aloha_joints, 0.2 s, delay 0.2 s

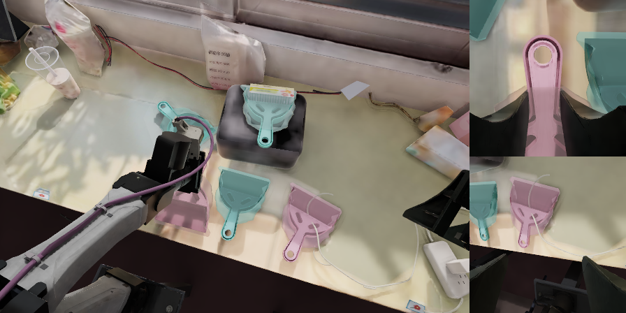R joints -26 84 93 -78 -29 -11, 280 -283 252, 50 29 -82, -6 -93 -37, 81. L joints -7 77 38 -12 -1 -10, 311 186 52, 62 -6 -78, 1 -100 9, 30. Camera 101 14 702, 41 12 -90, 28 -96 0
[-0.128, 1.337, 0.663, -0.217, -0.017, -0.171, 0.34, -0.460, 1.470, 1.627, -1.359, -0.501, -0.199, 0.93]

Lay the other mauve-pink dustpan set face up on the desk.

[-0.136, 1.413, 0.553, -0.044, -0.088, -0.110, 0.00, -0.467, 1.481, 1.641, -1.380, -0.477, -0.232, 0.94]
